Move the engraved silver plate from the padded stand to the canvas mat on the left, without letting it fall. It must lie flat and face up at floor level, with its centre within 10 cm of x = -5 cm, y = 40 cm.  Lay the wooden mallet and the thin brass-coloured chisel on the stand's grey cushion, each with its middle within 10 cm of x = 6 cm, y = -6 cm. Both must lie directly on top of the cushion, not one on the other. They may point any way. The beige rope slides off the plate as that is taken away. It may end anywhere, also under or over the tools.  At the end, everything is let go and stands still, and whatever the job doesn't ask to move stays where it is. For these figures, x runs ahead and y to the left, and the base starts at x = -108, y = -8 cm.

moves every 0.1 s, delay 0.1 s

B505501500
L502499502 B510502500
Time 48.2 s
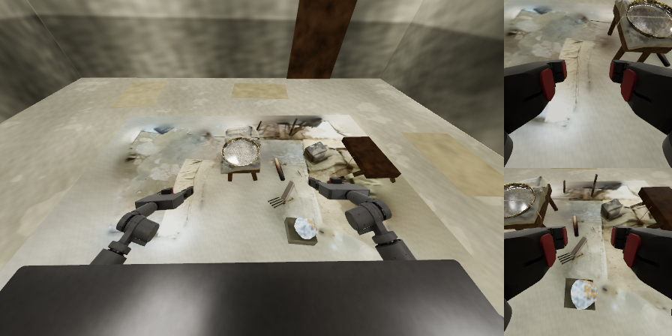C548 R605687395503565576600498497106e612633245 L394709390499567574600499502106e389635240 E500548

L502499502 B515502500
L502499501 B518503500
L502499501 B519504500
B519504500
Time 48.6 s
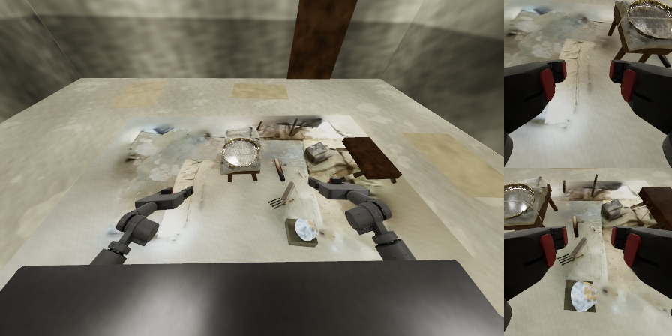C548 R606689395502565576600498499106e615636245 L395711388498567574600499503106e393637236 E500548

B520504500
B520504500
B520504500
B520505500
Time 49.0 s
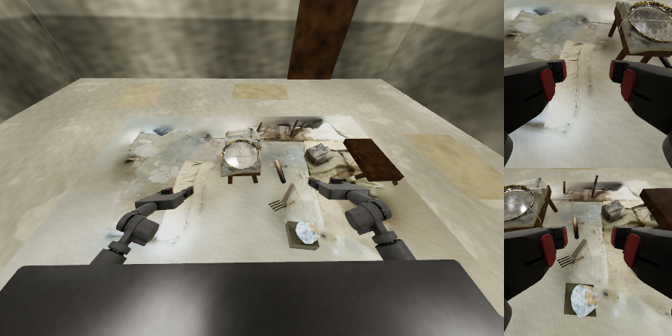C548 R605691395503565576600498498106e612637245 L394712390499567574600499502106e389639239 E500548

B520505500
B519505500
B519504500
B519504500
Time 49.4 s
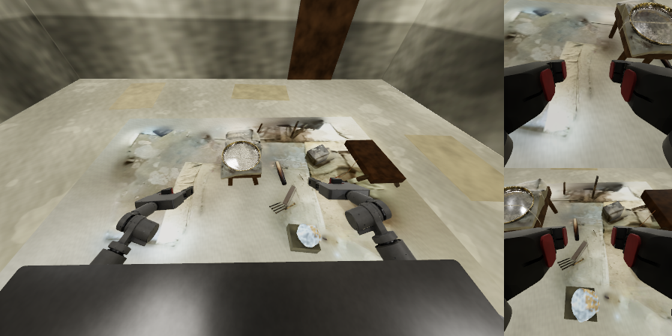C547 R603687399502565576600498498106e612633249 L392708393499567574600499503106e389635241 E500548

B520504500
B520504500
B520504500
B520504500
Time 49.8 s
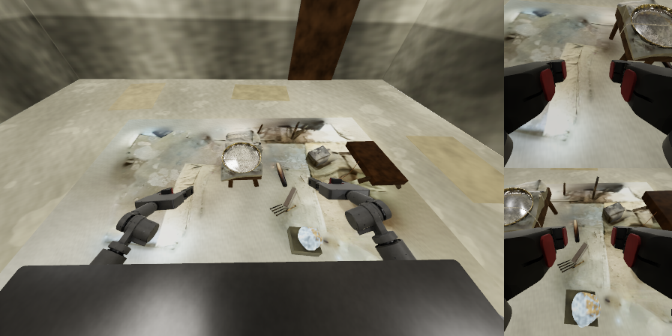C548 R602685396504565576600498496106e607632246 L391707394500567574600499501106e384634243 E500548

B520504500
B520504500
B520505500
B519505500
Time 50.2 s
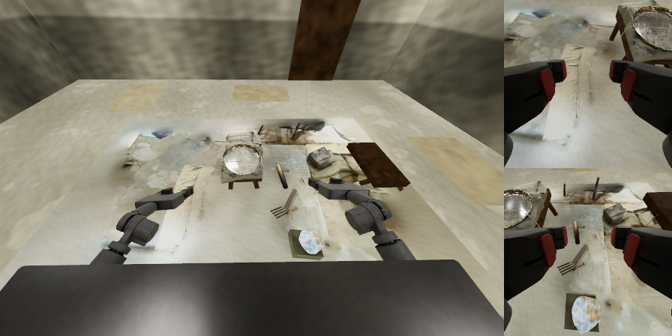C548 R607687396504565576600498496106e612633245 L396708394500567574600499501106e389635242 E500548

B519505500
B519504500
B520504500
B520504500
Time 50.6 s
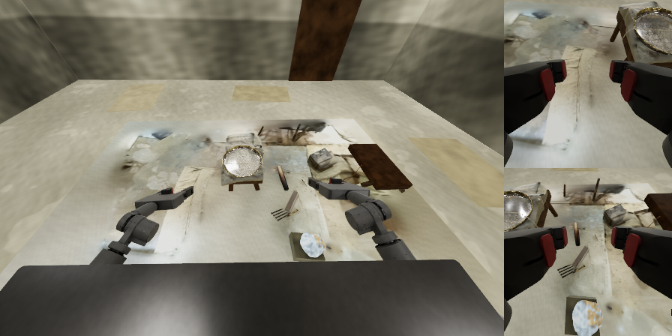C548 R604688397503565576600498498106e612634247 L393709392499567574600499502106e389636240 E500548

B520504500
B520504500
B520504500
B520504500
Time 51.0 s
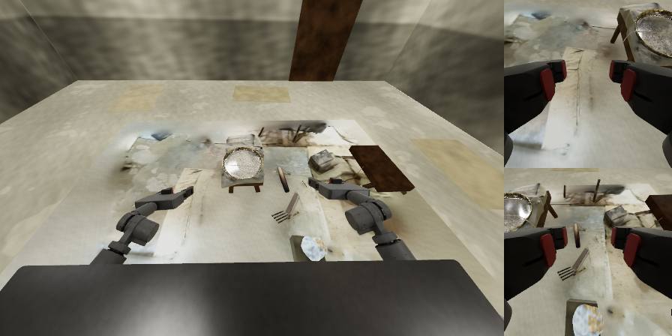C548 R601687397503565576600498497106e608633247 L390709393499567574600499502106e385635242 E500548

B519505500
B519505500
B519505500
B520504500
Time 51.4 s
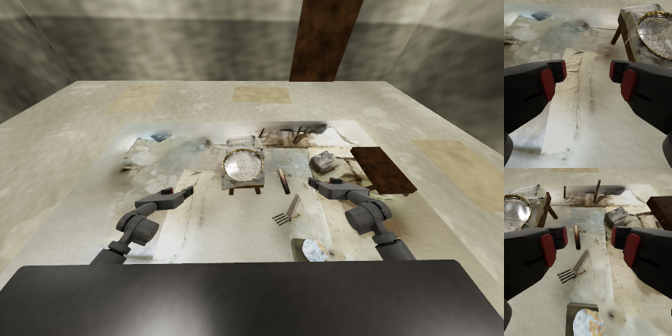C548 R606688397503565576600498498106e614635247 L395710392499567574600499502106e391637241 E500548

B520504500
B520504500
B520504500
B520504500
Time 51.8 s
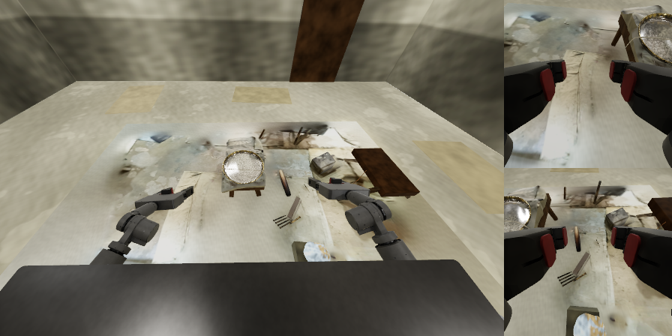C548 R605686395503565576600498497106e612632245 L394707392500567574600499501106e388634240 E500548

B519504500
B519504500
B519504500
B520505500
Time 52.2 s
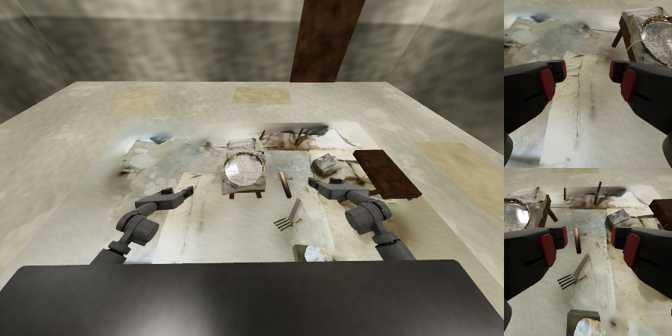C548 R603687395503565576600498497106e610633245 L392709391500567574600499502106e387635240 E500548

B520505500
B520505500
B520504500
B520504500
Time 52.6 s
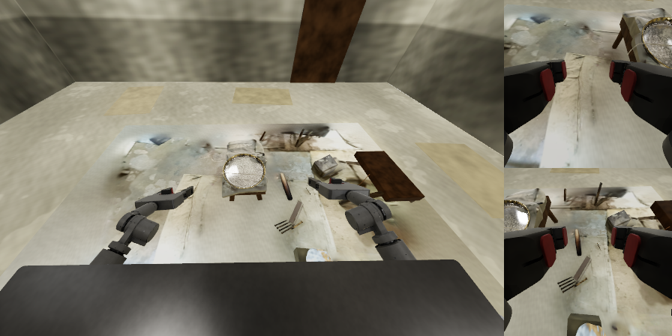C548 R606688398502565576600498498106e615634248 L396709392499567574600499503106e392636240 E500548

B520504500
B520504500
B520504500
B519504500
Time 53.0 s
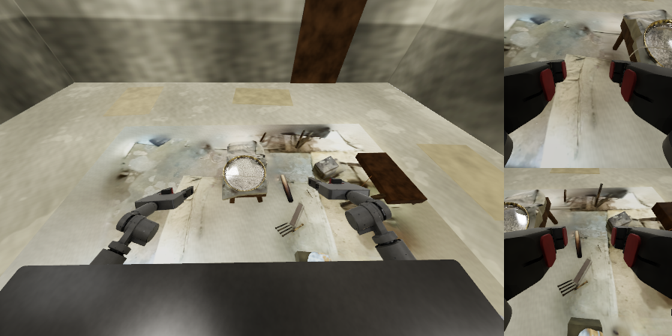C548 R606690396503565576600498498106e613636246 L395711391499567574600499502106e390638239 E500548

B519504500
B519504500
B519505500
B520505500
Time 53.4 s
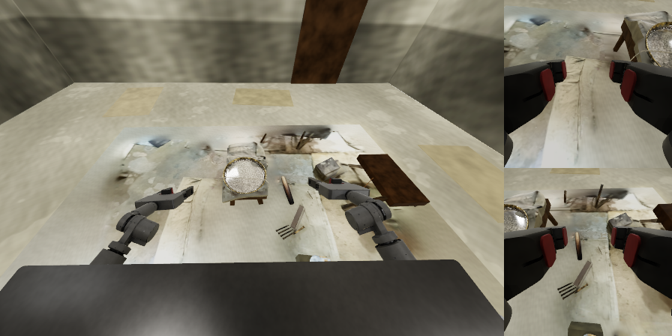C549 R606691392503565576600498498106e613637242 L395712387499567574600499502106e390639236 E500548

B520505500
B520504500
B520504500
B520504500
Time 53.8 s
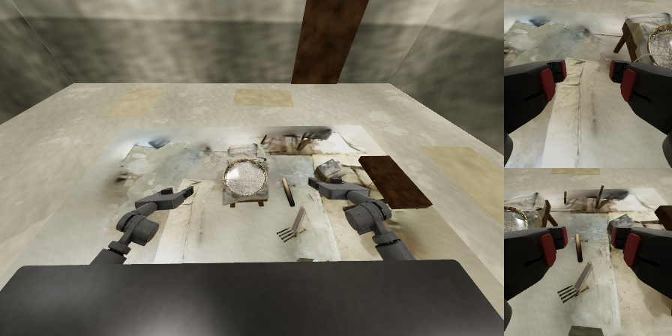C549 R602691394503565576600498497106e608637244 L391712391500567574600499502106e385639239 E500548

B520504500
B520504500
B520504500
B519504500
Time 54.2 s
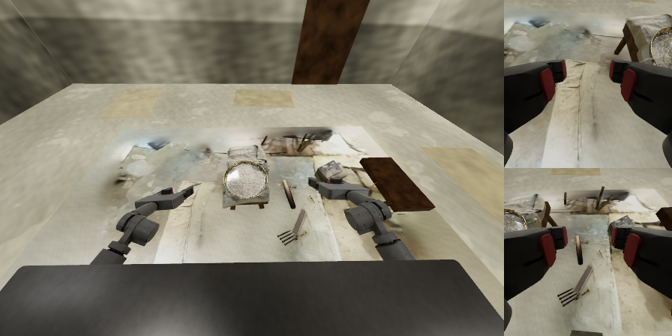C548 R612688396503565576600498497106e619635246 L402710393500567574600499502106e396637241 E500548

B519504500
B519505500
B520505500
B520505500
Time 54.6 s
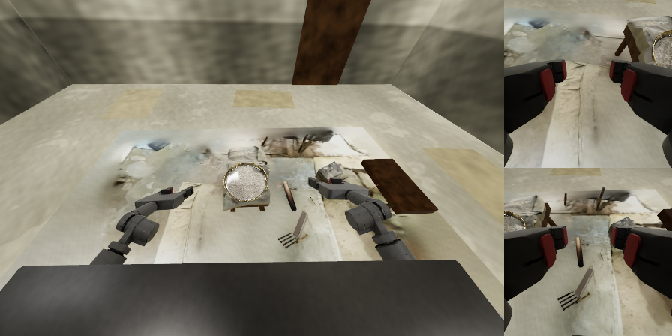C548 R605687398503565576600498498106e612634249 L394709393499567574600499502106e389636242 E500548

B520504500
B520504500
B520504500
B520504500
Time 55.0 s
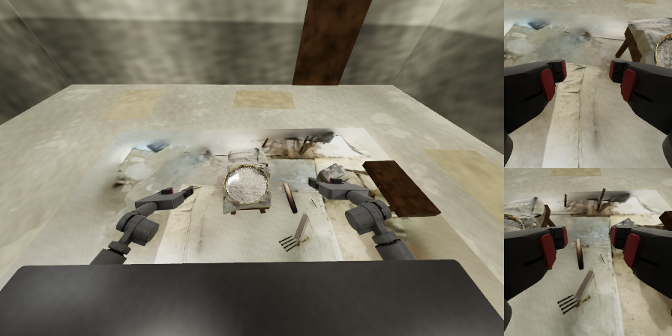C548 R604686396503565576600498497106e610632246 L393707393500567574600499501106e387634242 E500548

B520504500
B519504500
B519504500
B519505500
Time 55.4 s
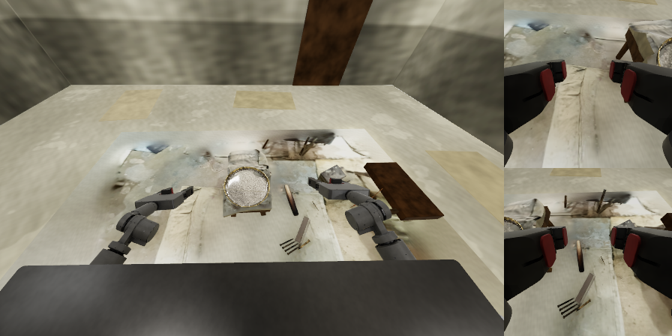C548 R604685391502565576600498498106e612631241 L393707385499567574600499503106e389633234 E500548

B520505500
B520505500
B520504500
B520504500
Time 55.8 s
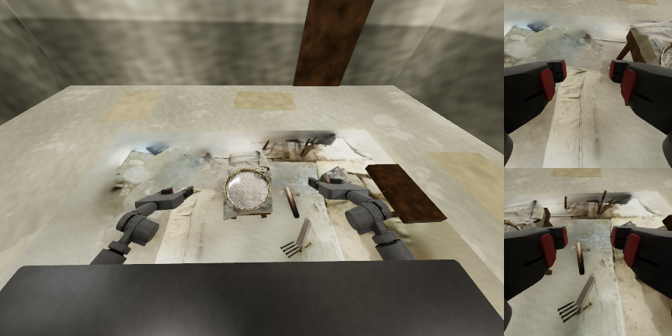C548 R604686396502565576600498498106e613632246 L393707390499567574600499503106e390634239 E500548

B520504500
B519504500
B519504500
B519504500
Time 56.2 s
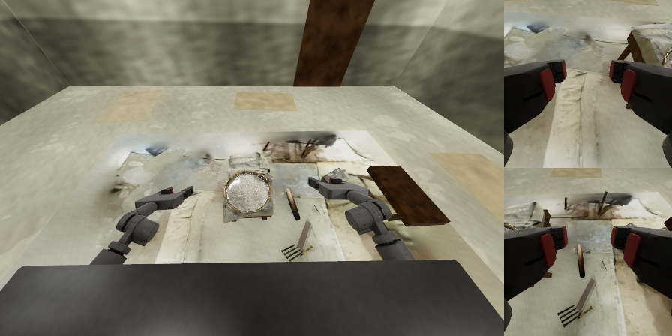C548 R605688395503565576600498498106e613634245 L394709390499567574600499502106e390636238 E500548

B520504500
B520504500
B520505500
B520505500
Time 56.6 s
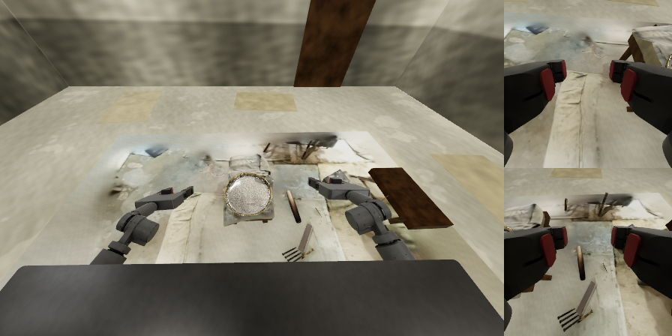C548 R604691393503565576600498497106e610637242 L393712389500567574600499501106e387639238 E500548

B520505500
B520504500
B520504500
B519504500
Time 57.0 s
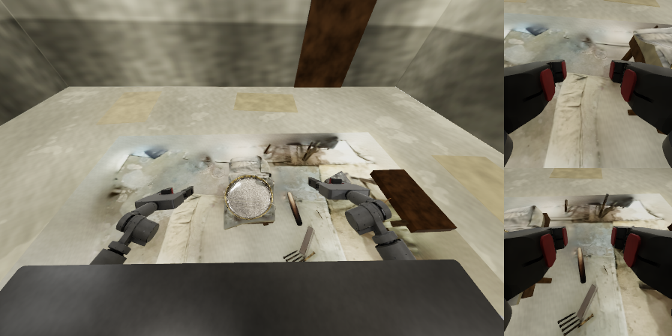C547 R606686400502565576600498499106e615633250 L395708393499567574600499503106e392635242 E500548

B519504500
B519504500
B520504500
B520504500
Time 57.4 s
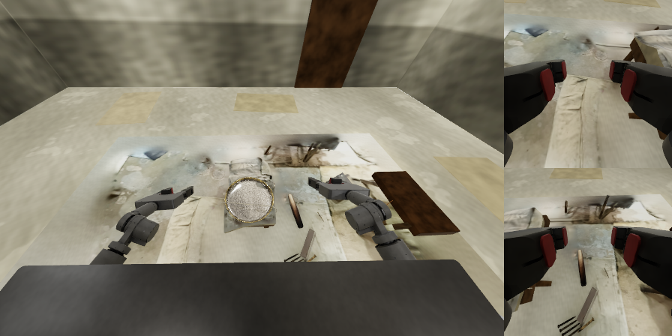C548 R604686397503565576600498498106e612633247 L393708392499567574600499502106e389634241 E500548

B520505500
B520505500
B520505500
B520504500
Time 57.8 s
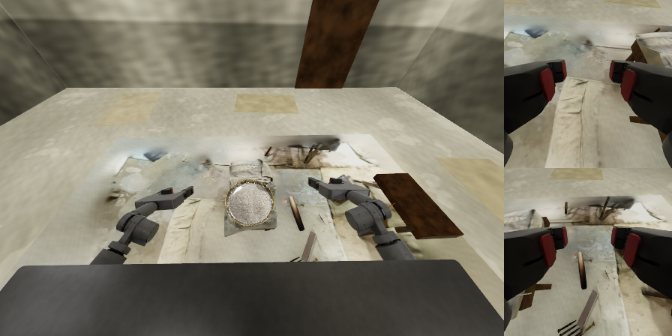C547 R610682401503565576600498497106e616628250 L399703397500567574600499502106e393630246 E500548

B520504500
B520504500
B519504500
B519504500
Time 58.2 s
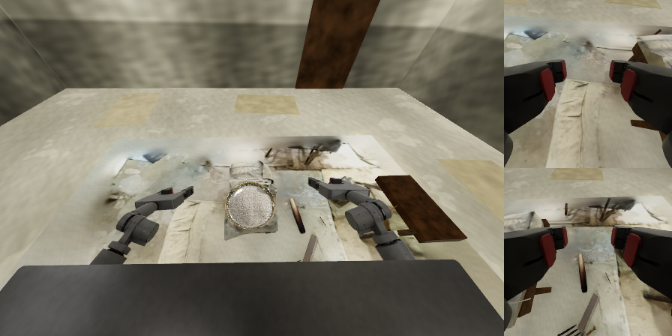C548 R606689395503565576600498497106e613636245 L395711391499567574600499502106e390638239 E500548

B519504500
B519504500
B520504500
B520505500
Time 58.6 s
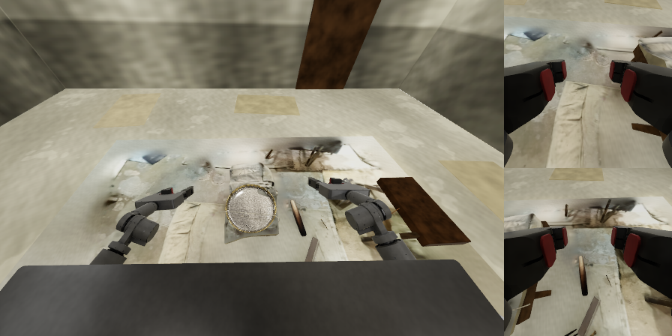C548 R606689398502565576600498498106e614635248 L395710391499567574600499503106e391637240 E500548

B520505500
B520505500
B520504500
B520504500
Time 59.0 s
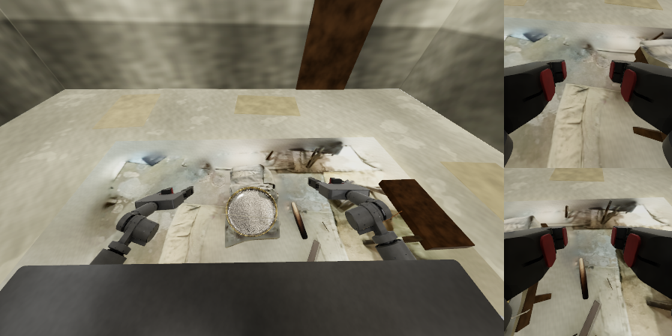C548 R604688397503565576600498498106e612634247 L393710391499567574600499503106e389636240 E500548

B520504500
B520504500
B519504500
B519504500
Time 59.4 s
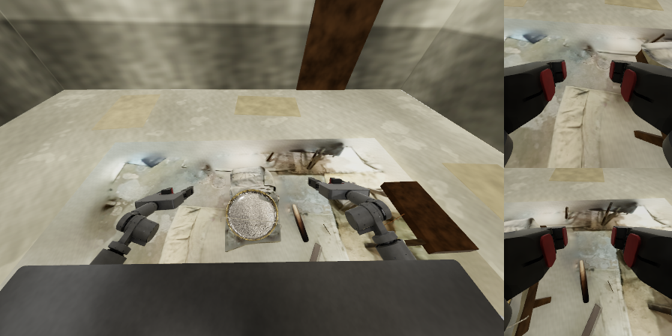C548 R605686395502565576600498498106e613632245 L394707389499567574600499503106e390634237 E500548

B519504500
B520504500
B520505500
B520505500
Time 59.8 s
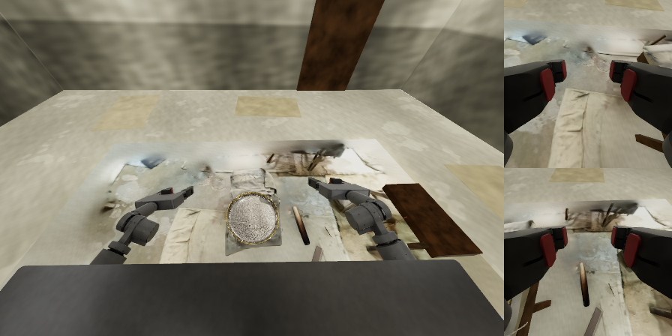C547 R603687396503565576600498498106e610634246 L392709392499567574600499502106e387636240 E500548

B520505500
B520504500
B520504500
B519504500
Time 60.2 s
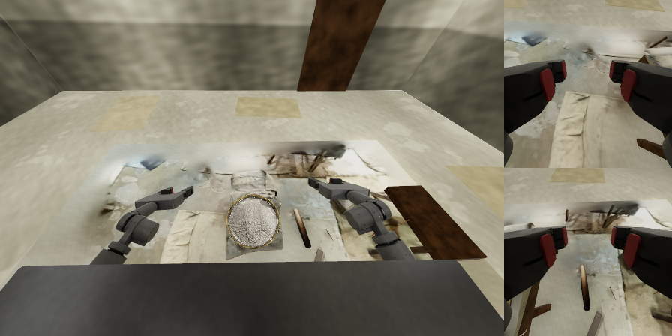C548 R604686395502565576600498498106e613632245 L394708389499567574600499503106e390634238 E500548

B519504500
B514504500
B510503500
B505502500
